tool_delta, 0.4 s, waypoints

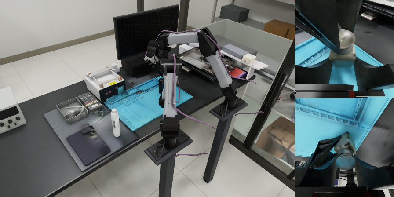R 122 759 1162, -1 100 1, 57 0 82, 44. L 125 818 1150, 10 12 99, 99 -1 -10, 53. Camera 846, 0 62 78, 100 0 0

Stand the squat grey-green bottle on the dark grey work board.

R497503508501499596456 L500500500500500500459
